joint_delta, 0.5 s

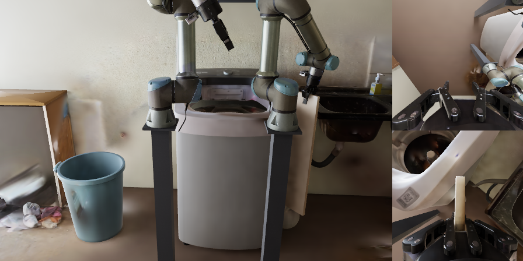R joints 33 -90 138 -137 -79 83, 349 -498 44, 16 12 -98, 66 -75 1, 21. L joints 278 -101 90 -84 -59 -79, -378 -25 447, 0 -52 -86, 100 0 0, 66. Camera -1602 1 600, 93 7 -36, 8 -100 0

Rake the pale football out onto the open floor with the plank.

R541505512478509552479 L500500500500500500501
